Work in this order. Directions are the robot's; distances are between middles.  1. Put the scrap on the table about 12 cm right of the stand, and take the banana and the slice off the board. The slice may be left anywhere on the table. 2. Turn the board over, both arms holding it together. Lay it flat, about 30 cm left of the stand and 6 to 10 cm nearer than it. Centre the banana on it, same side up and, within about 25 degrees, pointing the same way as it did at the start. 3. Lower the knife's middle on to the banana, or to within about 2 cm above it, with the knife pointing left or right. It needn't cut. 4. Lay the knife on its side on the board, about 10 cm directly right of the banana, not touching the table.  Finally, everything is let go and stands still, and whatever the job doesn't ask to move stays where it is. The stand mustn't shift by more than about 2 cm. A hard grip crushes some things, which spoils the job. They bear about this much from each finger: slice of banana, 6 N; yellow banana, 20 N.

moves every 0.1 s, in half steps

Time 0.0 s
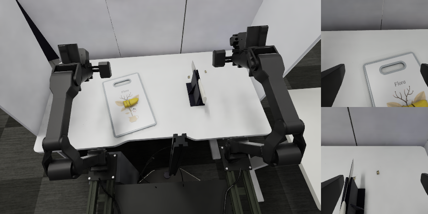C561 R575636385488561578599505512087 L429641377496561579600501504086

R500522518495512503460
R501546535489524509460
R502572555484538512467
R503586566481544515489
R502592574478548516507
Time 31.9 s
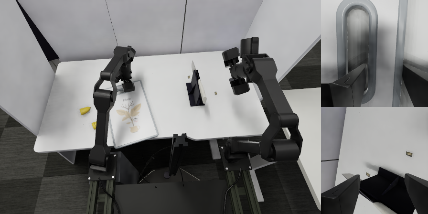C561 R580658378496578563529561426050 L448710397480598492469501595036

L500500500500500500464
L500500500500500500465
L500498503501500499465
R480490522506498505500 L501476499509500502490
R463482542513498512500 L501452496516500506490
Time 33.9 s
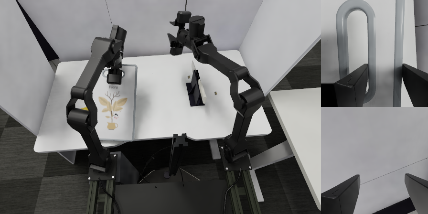C561 R510634430444510582476593472050 L447658389480587545511456589033

R389476511515480535500 L492452485510532504490
R386484490514474536500 L493454481509534502490
R386488474512472538500 L492454479509532502490
R387488464512470538500 L490452475510532501490
R386488463512470538500 L490454475510532501490
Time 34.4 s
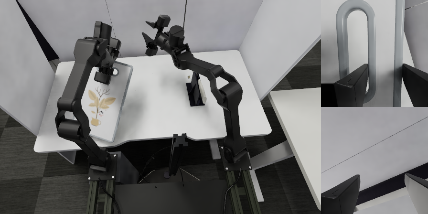C561 R480630426429481567453584474050 L446647385494583555535450579033

R393490458509470538500 L491452471508534499490
R395494453509470538500 L490452469507532501490
R407506436509466535500 L492452464508532499490
R420512421508464534500 L492450461508532499490
R429520408506462532500 L490450457507532498490
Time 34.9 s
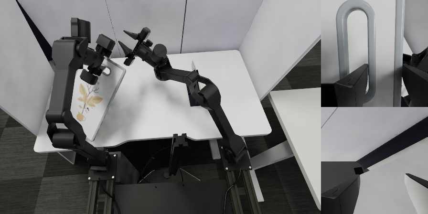C561 R456630410423453544438569464050 L443636377512580559554445564033

R434520402506462532500 L489450455507532498490
R437524402508462531500 L490458460506528500490
R440522402508462531500 L494464465506522500490
R448518417506468527500 L497478479503512500490
R459514432506474521500 L498490493
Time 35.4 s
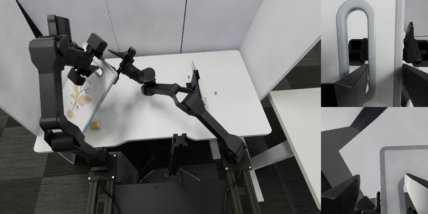C561 R441634386429432518435555448050 L442629370525578558563442551033

R478508465502486510500 L499494499
R494504489
L500496500
L500496500
hold
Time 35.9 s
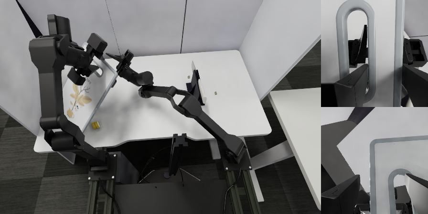C561 R439635383430430514436554445050 L442629370525578558563442551033

L499496499
L499496499
R496488486505502497500
R493476475511502494500 L500496500
R491470474514502493500 L500496500
R491472476512502495500 L500496500
R490478481505502497500 L499494499
